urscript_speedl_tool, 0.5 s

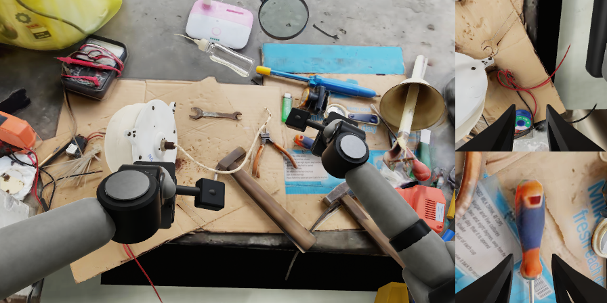R 276 801 398, 3 97 25, 43 -24 87, 35. L -77 649 191, 0 100 -1, -1 -1 -100, 28. Camera 844, 6 90 42, 100 -6 0

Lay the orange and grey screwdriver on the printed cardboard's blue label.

speedl(in_tool([-0.038, -0.043, -0.189, 0.00, 0.00, 0.00]), a=5) # right
rq_move(152) # right
speedl(in_tool([0.000, 0.000, 0.000, 0.00, 0.00, 0.00]), a=5) # left
rq_move(174) # left
